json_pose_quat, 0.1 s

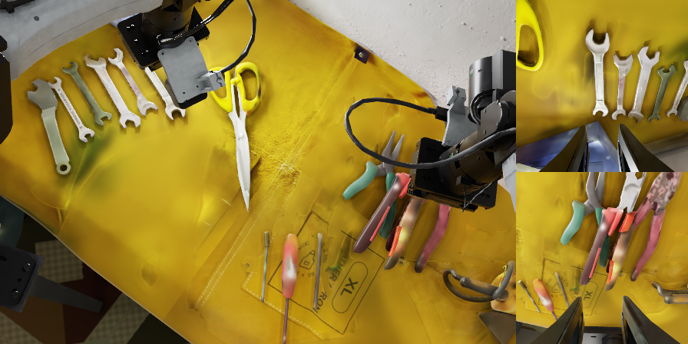R 274 -259 156, -1 1 -100, 8 -100 -1, 35. L 348 144 112, 4 11 -99, -77 63 4, 26. Camera 2 -3 845, 30 -5 -95, 30 -94 14
{"right": {"position": [0.274, -0.259, 0.156], "rotation": [0.005, -0.999, -0.040, 0.003], "gripper": 0.035}, "left": {"position": [0.348, 0.144, 0.112], "rotation": [0.044, -0.427, 0.902, 0.040], "gripper": 0.026}}

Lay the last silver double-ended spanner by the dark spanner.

{"left": {"position": [0.347, 0.145, 0.127], "rotation": [0.052, -0.428, 0.902, 0.031], "gripper": 0.028}}
